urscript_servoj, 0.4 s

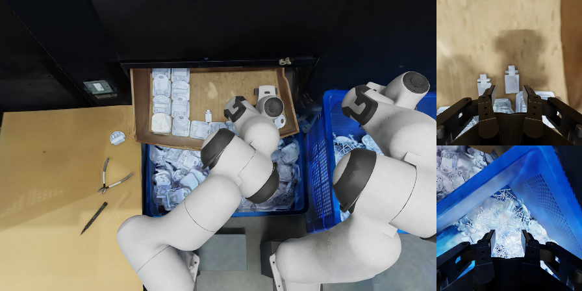R joints 2 7 -31 -135 6 149 -132, 475 -484 606, 12 -7 -99, 79 -60 14, 40. L joints -50 58 21 -98 0 175 -89, 640 -133 391, 45 1 -89, 2 -100 0, 43. Camera 3 51 1622, 35 1 -94, 0 -100 -1
servoj([0.0341, 0.1214, -0.5415, -2.3537, 0.1077, 2.5934, -2.2952]) # right
rq_move(135) # right
servoj([-0.8799, 1.0175, 0.3705, -1.7133, 0.0056, 3.0555, -1.5467]) # left
rq_move(127) # left

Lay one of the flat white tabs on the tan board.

servoj([-0.9182, 1.0405, 0.4086, -1.6984, -0.0048, 3.0818, -1.5864]) # left
